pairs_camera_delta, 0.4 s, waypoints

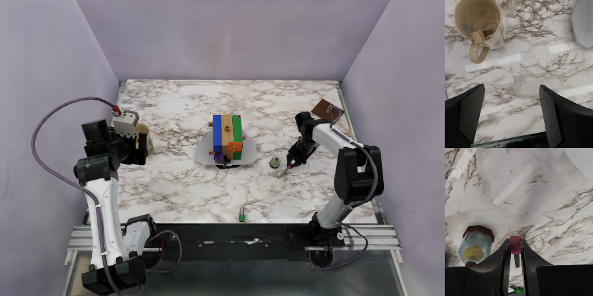R 286 67 1015, 1 45 89, 71 62 -32, 12. L -286 8 812, 13 -31 94, 98 17 -8, 67. Camera 951, 1 -50 -87

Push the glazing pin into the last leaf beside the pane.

R: position x=-14 y=-83 z=-28 rotation rx=+17.7 ry=-10.7 rz=-1.3 grip=-12 | L: position x=+0 y=+0 z=+0 rotation rx=+0.1 ry=+0.0 rz=+0.0 grip=+1
